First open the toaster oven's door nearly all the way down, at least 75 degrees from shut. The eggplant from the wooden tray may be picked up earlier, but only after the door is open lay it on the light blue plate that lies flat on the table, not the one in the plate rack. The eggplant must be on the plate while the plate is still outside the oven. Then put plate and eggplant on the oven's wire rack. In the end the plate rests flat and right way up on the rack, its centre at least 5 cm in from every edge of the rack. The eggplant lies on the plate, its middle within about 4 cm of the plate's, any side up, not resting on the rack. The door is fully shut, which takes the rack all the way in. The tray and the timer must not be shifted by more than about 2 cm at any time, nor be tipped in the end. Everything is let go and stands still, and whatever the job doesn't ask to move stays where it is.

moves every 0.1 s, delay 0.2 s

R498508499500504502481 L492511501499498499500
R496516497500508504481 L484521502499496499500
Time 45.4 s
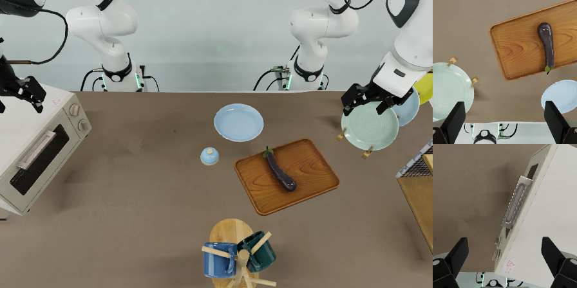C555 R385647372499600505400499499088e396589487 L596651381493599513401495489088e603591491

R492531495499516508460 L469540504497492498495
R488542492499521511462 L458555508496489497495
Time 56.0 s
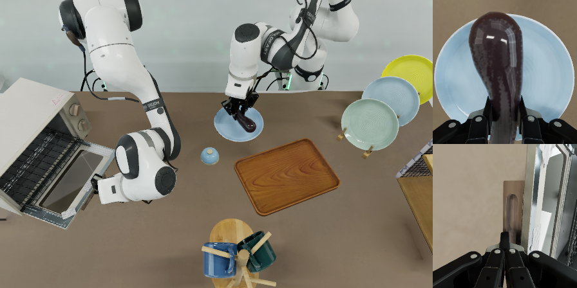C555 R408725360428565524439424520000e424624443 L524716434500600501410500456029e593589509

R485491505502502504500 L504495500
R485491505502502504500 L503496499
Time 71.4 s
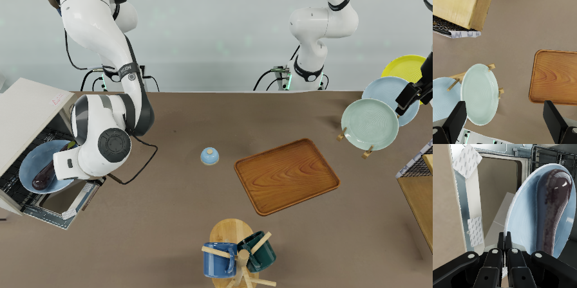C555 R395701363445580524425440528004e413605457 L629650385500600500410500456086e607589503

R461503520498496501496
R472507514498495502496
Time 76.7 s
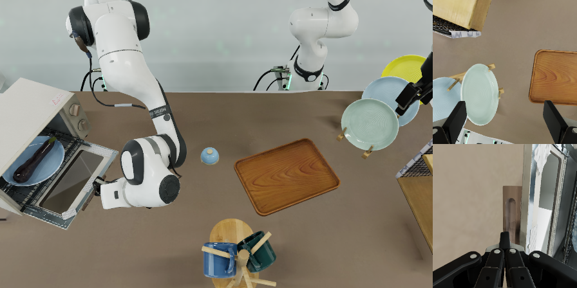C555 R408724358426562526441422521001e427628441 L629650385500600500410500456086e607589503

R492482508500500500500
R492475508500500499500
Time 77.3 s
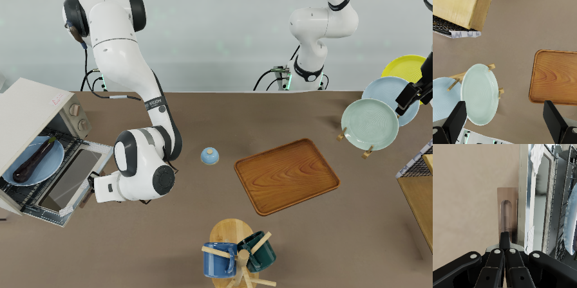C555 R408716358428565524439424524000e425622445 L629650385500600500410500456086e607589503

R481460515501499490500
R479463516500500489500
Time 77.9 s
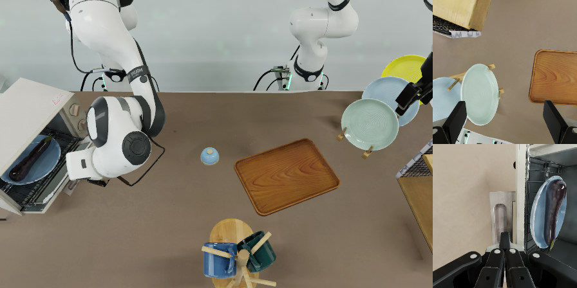C555 R401696359437575520430434527000e417607455 L629650385500600500410500456086e607589503

R474479522496499479500
R473481523496499479500
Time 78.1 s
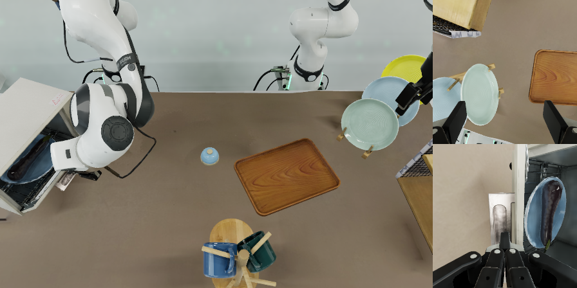C555 R396691361445581518424442529000e411602461 L629650385500600500410500456086e607589503

R472484523495499477500
R472486523495499477500
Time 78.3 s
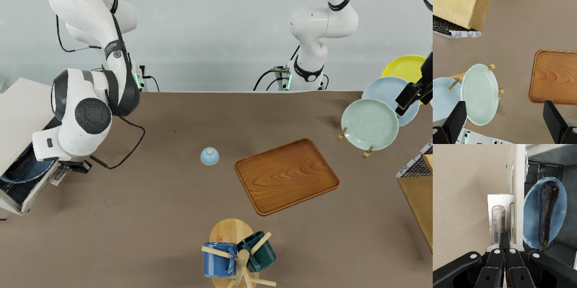C555 R393687362450585516420448530000e408598465 L629650385500600500410500456086e607589503

R474490522495499477500
R476493521495498479500
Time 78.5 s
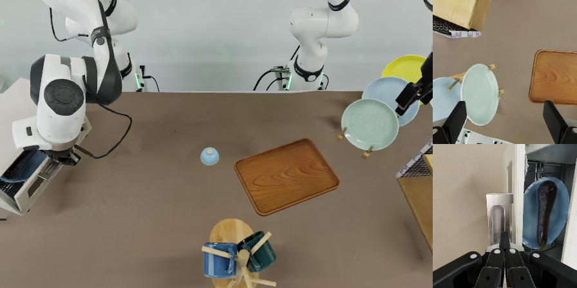C555 R386683364462592512414460532000e403594472 L629650385500600500410500456086e607589503

R482498518496498482500
R487501516497498485500
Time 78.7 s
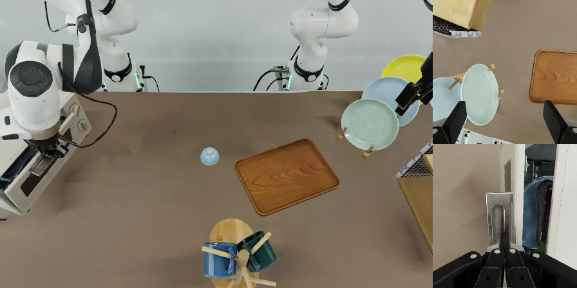C555 R381681366470595509411469533000e400592477 L629650385500600500410500456086e607589503

R494504513498498488500
R498505510498498489500
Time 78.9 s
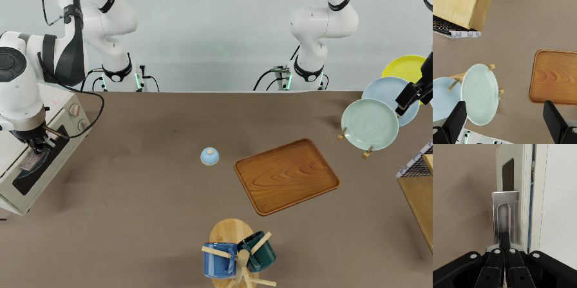C555 R378680368475596508410473534000e398591479 L629650385500600500410500456086e607589503

R502506507499498492500
R503505505500499494500
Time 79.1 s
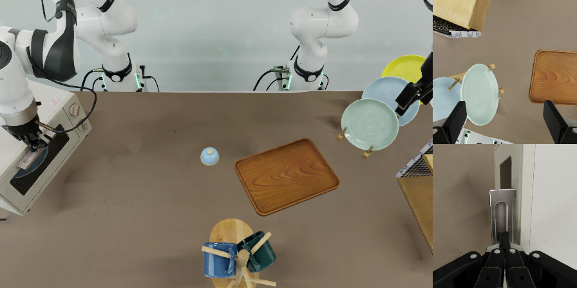C555 R377680369479597506409478534000e397590482 L629650385500600500410500456086e607589503

R506498504500499495500
R508491502500499495500
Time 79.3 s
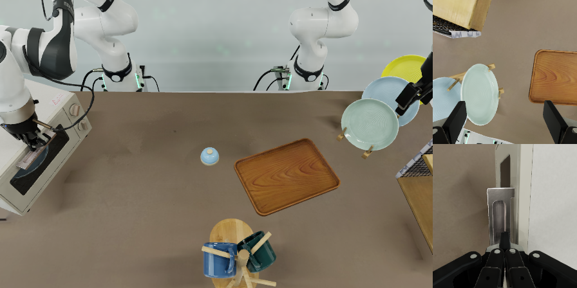C555 R377680369479598506408479534000e397590482 L629650385500600500410500456086e607589503

R512477501500499495500
R516464500501498495500
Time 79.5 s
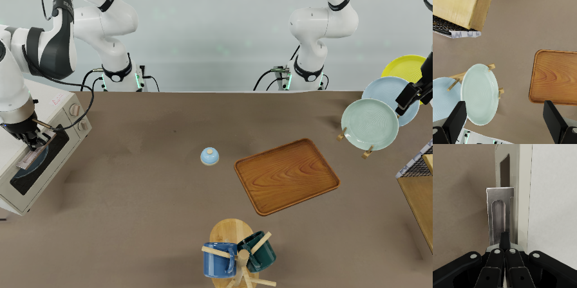C555 R377680369480598506408479534000e397590483 L629650385500600500410500456086e607589503

R524453497501498496540
R532447494502498496540
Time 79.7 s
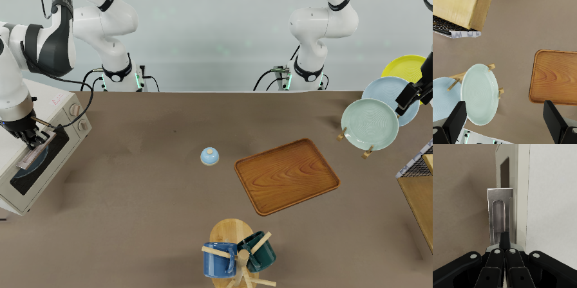C555 R378674369480598505408480534001e397590484 L629650385500600500410500456086e607589503

R533454493502498496540
R531462493502499496540
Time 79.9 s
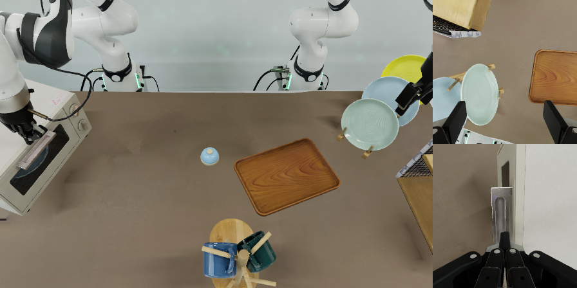C555 R380667368480598504408480534013e397589484 L629650385500600500410500456086e607589503

R522479495503500496540
R514493497503501497540
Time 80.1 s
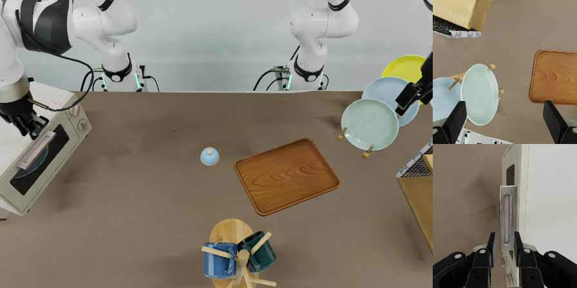C555 R385658367481598503407481533043e398589484 L629650385500600500410500456086e607589503

R509502497503501497538
R507506497503501497526
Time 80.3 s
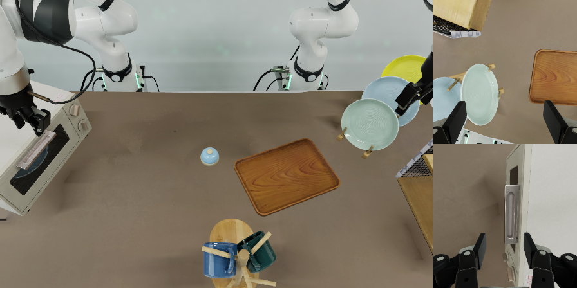C555 R386656367481598503407481532062e398589484 L629650385500600500410500456086e607589503

R507507498503501497514
R507506498503501497500
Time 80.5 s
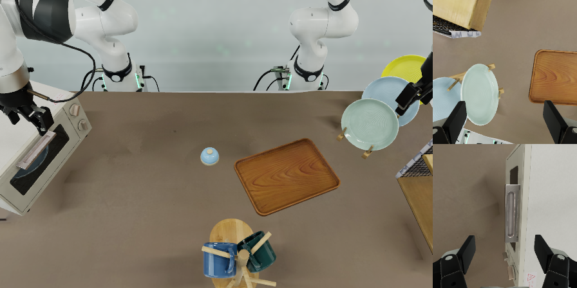C555 R386656367481598503407481532086e398590484 L629650385500600500410500456086e607589503

R506504498502501498500
R503502498
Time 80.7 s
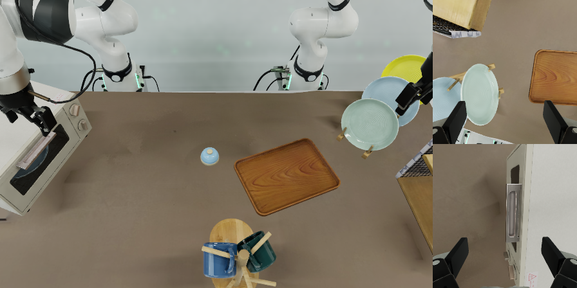C555 R387657367482598505407482533088e398590483 L629650385500600500410500456086e607589503

R502500499
R501499500
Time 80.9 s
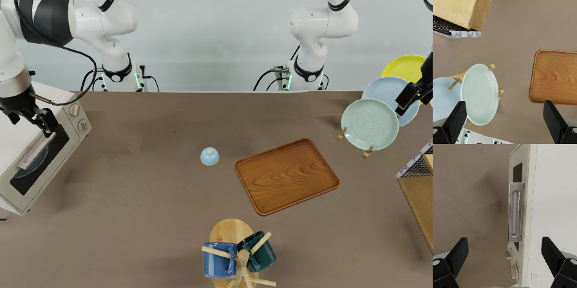C555 R388658367483598506407482533088e398590482 L629650385500600500410500456086e607589503

hold
hold
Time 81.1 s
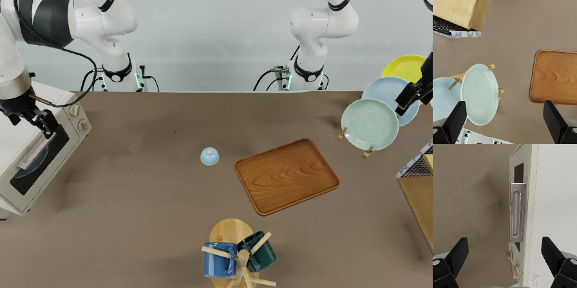C555 R388658366483598506407482533088e399590482 L629650385500600500410500456086e607589503

hold
hold
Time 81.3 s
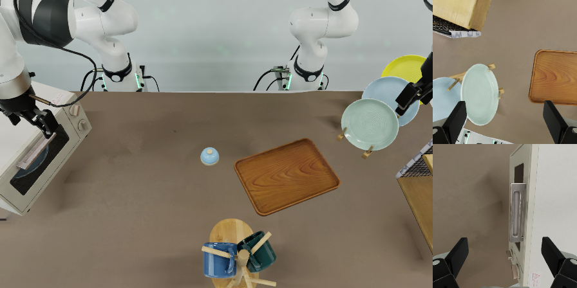C555 R388658366483598506407482533088e399590481 L629650385500600500410500456086e607589503

hold
hold
